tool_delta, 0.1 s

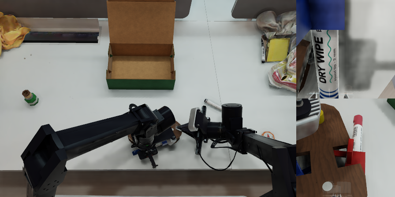R 117 784 293, -90 39 21, 22 -2 98, 0. L -4 807 224, -1 100 -1, 37 0 -93, 14. Camera 848, 1 89 46, 100 -1 0

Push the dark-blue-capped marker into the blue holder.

R490496501500496503500 L512500499500503500486
